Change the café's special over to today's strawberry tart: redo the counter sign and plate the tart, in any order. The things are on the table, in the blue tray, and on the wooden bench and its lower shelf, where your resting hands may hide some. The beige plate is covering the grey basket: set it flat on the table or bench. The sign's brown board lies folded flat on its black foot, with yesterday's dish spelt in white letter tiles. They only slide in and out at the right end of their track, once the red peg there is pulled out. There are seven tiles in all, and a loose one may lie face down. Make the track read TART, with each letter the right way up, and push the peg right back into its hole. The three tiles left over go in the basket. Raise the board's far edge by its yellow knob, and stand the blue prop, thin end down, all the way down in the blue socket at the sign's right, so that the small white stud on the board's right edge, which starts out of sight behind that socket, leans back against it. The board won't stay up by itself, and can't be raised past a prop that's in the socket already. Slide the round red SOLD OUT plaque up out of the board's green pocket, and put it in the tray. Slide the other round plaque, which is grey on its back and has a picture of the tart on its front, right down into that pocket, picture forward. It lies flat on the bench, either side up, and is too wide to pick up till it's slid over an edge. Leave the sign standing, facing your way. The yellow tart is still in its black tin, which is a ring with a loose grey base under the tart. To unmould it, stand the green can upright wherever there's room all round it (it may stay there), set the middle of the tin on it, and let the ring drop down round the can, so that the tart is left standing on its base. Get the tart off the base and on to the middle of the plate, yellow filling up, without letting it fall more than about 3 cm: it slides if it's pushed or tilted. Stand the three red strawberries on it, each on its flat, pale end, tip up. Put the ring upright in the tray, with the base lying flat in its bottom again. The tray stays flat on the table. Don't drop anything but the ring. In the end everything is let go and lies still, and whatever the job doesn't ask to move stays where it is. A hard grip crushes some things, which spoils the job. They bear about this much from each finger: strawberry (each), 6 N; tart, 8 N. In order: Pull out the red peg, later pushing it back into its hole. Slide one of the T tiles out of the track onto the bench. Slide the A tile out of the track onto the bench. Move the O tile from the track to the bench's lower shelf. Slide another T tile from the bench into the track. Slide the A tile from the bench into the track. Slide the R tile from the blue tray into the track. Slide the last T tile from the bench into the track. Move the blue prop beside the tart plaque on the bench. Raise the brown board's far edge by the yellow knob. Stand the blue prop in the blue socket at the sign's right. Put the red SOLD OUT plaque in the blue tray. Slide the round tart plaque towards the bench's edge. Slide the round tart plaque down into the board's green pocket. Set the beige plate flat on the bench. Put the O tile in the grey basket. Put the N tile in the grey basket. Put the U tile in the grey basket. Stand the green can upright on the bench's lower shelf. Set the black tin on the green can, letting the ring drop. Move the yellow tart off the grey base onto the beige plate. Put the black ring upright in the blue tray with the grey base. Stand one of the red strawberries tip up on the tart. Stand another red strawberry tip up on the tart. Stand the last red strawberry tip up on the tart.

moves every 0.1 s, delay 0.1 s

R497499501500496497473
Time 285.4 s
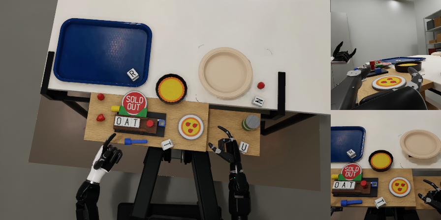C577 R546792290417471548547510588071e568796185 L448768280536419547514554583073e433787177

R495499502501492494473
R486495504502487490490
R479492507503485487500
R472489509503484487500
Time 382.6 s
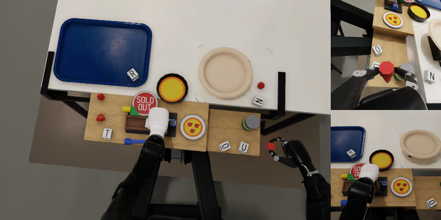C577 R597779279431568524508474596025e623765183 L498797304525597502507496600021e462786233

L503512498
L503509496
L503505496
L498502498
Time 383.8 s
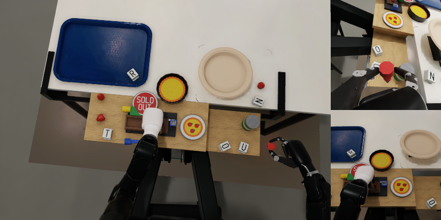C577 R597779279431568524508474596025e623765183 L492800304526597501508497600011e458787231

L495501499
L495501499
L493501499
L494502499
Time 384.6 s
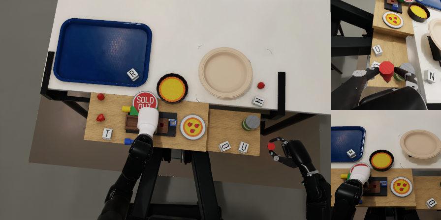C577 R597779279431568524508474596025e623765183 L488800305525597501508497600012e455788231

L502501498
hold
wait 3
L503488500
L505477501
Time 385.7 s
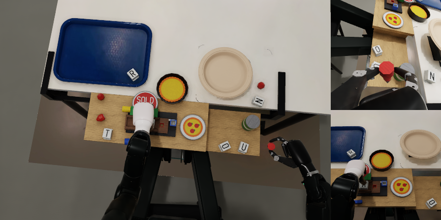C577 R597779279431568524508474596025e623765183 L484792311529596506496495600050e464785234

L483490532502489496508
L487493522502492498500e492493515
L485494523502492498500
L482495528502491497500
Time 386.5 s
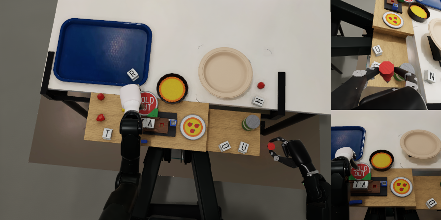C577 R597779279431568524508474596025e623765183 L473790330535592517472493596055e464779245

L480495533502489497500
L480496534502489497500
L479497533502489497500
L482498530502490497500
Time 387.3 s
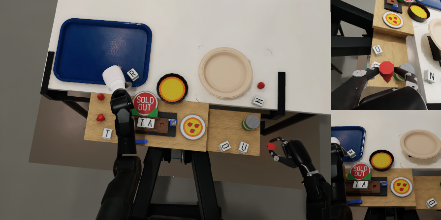C577 R597779279431568524508474596025e623765183 L457790352535589530447492584055e465768258

L498499511500496498500
L498498507e510491506
L500499506501498499500e513492504
L503500507501497498500
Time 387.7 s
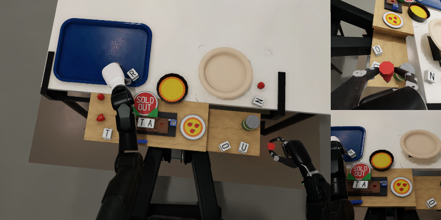C577 R597779279431568524508474596025e623765183 L455791355535588533443493581055e467765261

L507503507500497498500
L503502507501496499500
L501502506501497499500
L502501503
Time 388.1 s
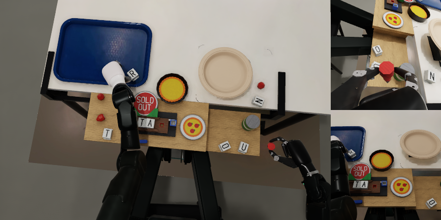C577 R597779279431568524508474596025e623765183 L456792357535587535439493579055e469763262

L502499501e508495502
L501498501e508495502
L505498502
L505497502
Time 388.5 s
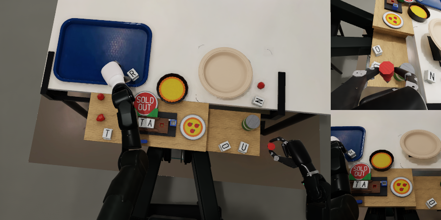C577 R597779279431568524508474596025e623765183 L456793358535586536438493578055e470762263

L503498501
L502499500
hold
hold
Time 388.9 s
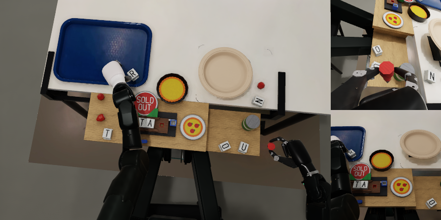C577 R597779279431568524508474596025e623765183 L456792358535586536438493578055e471762263

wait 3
L509503502
L518506504
L518505503
L510509501
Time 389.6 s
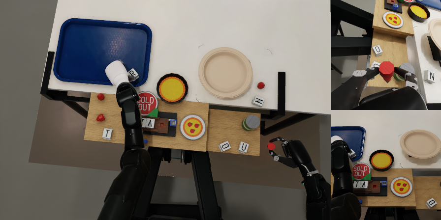C577 R597779279431568524508474596025e623765183 L461794359536587535439493579055e473761263

L502513501
L500516499499499499500e505497501
L500513499e506496501
L503509500
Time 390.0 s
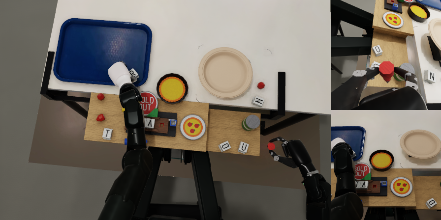C577 R597779279431568524508474596025e623765183 L461798359534587536438493578055e474761263

L504506501
L501508500
L501509500
L500507500
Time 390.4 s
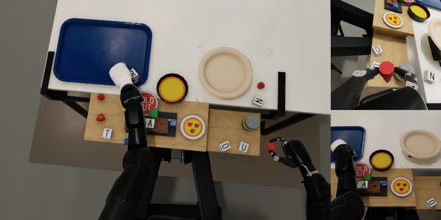C577 R597779279431568524508474596025e623765183 L462801359535587535438493578056e475760263

L499503501
L497500503
L498498503500500500464e503495503
L498498503501500500464e504495502
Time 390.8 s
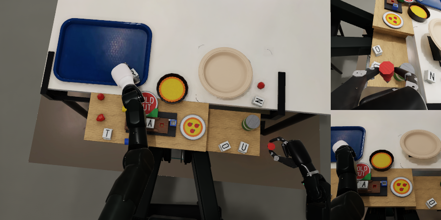C577 R597779279431568524508474596025e623765183 L463802359535587534439494579048e475760264

L500498502501500499485
L501498501501500500492
L501499500500500500492
L501500500500500500492
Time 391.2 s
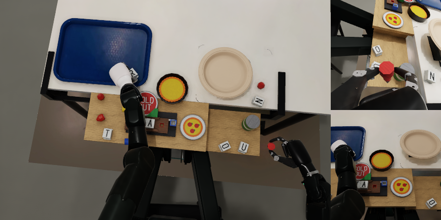C577 R597779279431568524508474596025e623765183 L461802360535587535438493578036e475759264

hold
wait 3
L501492498500501500490
L502484497500503500490
L509481486500508500490
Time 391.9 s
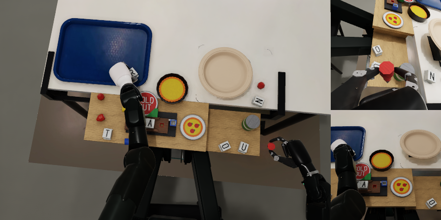C577 R597779279431568524508474596025e623765183 L462798360536586535439493579036e477760263

L516483476500512500490
L516490472499511500490
L517496469499510500490
L519495467499510500490
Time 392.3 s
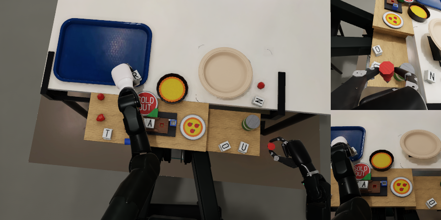C577 R597779279431568524508474596025e623765183 L467791352540587530451492587036e480764258

L520496466499510500490e500524475
L521497465499510499490e494525475
L516500464499510502490
L513502465499509501490
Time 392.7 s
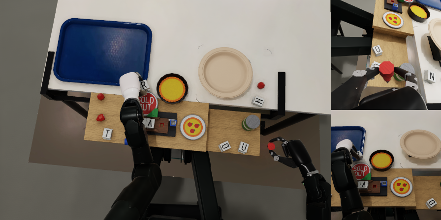C577 R597779279431568524508474596025e623765183 L475787340544586524464493593036e481771250

L519501465499510500490e494520476
L521501465499510500490e490520476
L517504464499510501490
L514506465499509501490
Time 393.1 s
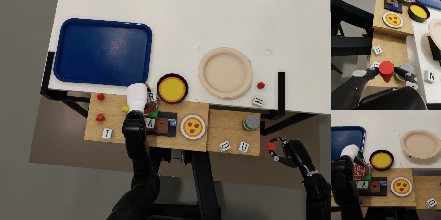C577 R597779279431568524508474596025e623765183 L483786328547586517477493597036e480777242

L517506464499510501490e488517477
L522506464499511500490e483517477
L517512466499511501490
L510515471499509501490
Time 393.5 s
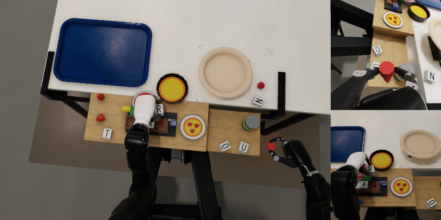C577 R597779279431568524508474596025e623765183 L491786315549586511491492599036e477782235

L510515474498508500490
L510512478498507500490e477511486
L507509484499505500490e472510491
L499512489499504502490
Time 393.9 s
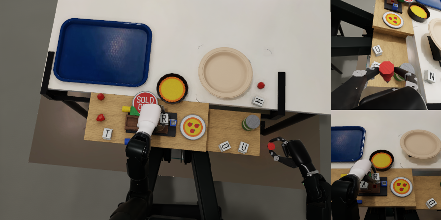C577 R597779279431568524508474596025e623765183 L496790307551586505502493600036e473786229

L498513492499503502490
L501512494499503501490e479505496
L502510495e476504498
L497511496499502502490
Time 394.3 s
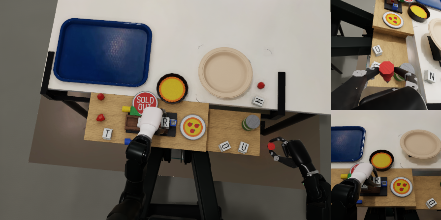C577 R597779279431568524508474596025e623765183 L496793304550586503505493600036e466788227

L499511495499503501490
L501510495499503500490
L500508495
L500505497e488501499
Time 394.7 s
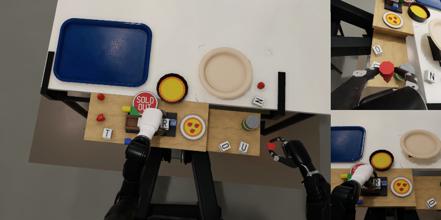C577 R597779279431568524508474596025e623765183 L496796304550587502507494600036e462789226

L500503498e489501501
L498502499
hold
L501501498
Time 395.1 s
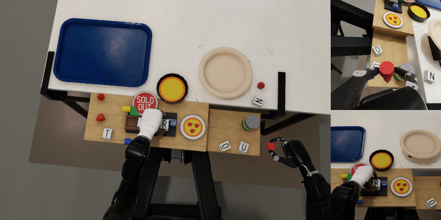C577 R597779279431568524508474596025e623765183 L496796303549587501508494599036e460789226

L501501498
hold
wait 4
L498503502500501500490
L496506504500502500490
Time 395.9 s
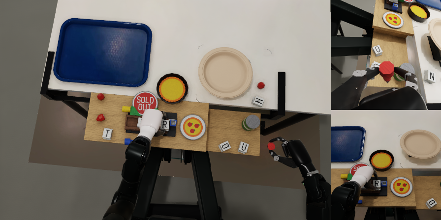C577 R597779279431568524508474596025e623765183 L497797303550587500509494599036e460789226

L496507503
L497507501
L499505500e492501499
L499503500e492500500
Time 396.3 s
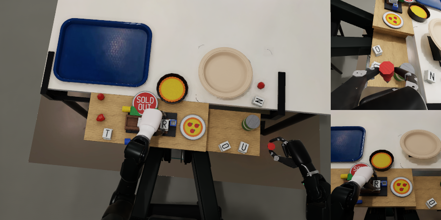C577 R597779279431568524508474596025e623765183 L496799303550587500510495599036e458789226

L495500501
L492499502
L493499502
L492499502
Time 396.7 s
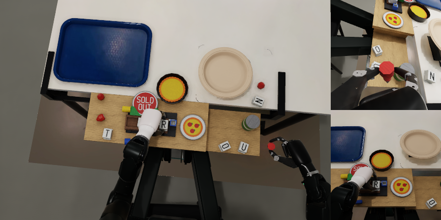C577 R597779279431568524508474596025e623765183 L495799303550587499511494599036e455789226

L492499502
L493499502
L493500502e488499501
L492499501e485499501
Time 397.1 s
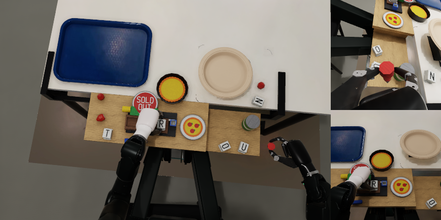C577 R597779279431568524508474596025e623765183 L493799304550587499511495599036e453789227

L492500501
L495500501
hold
hold
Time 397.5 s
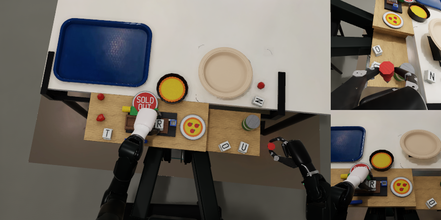C577 R597779279431568524508474596025e623765183 L491799304550587499511495599036e450789227

hold
L500500501501499500517
L500500501501499500517
L500500500500500500512
hold
